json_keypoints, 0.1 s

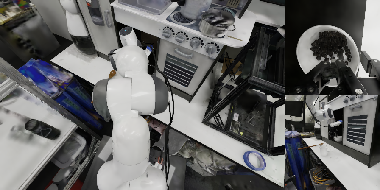R 696 178 124, 25 -9 -96, -92 28 -27, 35. Camera 30 -37 857, 50 14 -86, 26 -97 0
{"arm": {"points": [665.5, 188.5, 239.9, 721.1, 169.9, 131.6, 670.7, 185.3, 116.9]}}

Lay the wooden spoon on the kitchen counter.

{"arm": {"points": [665.1, 191.0, 241.9, 721.6, 173.0, 134.0, 671.1, 189.0, 118.9]}}
